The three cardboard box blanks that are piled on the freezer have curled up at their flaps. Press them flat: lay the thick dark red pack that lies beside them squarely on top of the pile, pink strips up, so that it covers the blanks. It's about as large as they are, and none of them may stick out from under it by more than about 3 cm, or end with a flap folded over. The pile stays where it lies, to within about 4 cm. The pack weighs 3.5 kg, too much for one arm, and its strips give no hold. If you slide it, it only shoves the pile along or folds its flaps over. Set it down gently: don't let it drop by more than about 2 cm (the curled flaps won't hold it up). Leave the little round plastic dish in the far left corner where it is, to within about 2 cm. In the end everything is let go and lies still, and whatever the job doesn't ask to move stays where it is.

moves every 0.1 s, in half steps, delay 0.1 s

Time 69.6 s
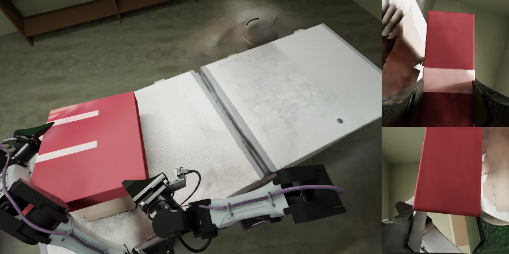C563 R454648281431517571508598485053 L373667339528520594484405526054

R498446516498510523490 L531486484506518483490
R502454530496518522490 L526502482501518479490
R505460544493524519490 L520516480497518478490
R500466549491524520490 L514530484494518476490
R497474550487524519490 L511540487492516476490
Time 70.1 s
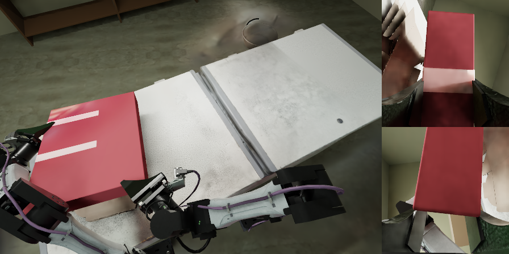C563 R454647281432517571509598484053 L373668339529521593484405527054

R497478550487522519490 L508544484492514476490
R499478551487520519490 L505542480492512476490
R500474549489520519490 L506532479492510476490
R502468547488520521490 L508520477494510476490
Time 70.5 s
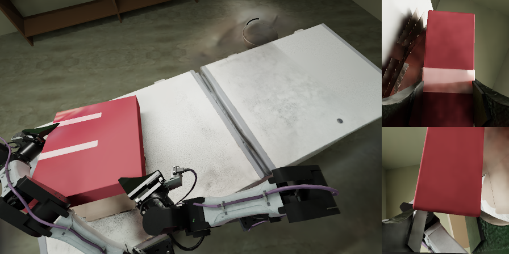C563 R451650283434523571511597479053 L372676342532527591482407533054

R504456544491520524490 L507526475495508483490
R506446543493520525490 L504532472496506488490
R509442539494522528490 L504524470498506489490
R507438539494522528490 L502534471496504492490
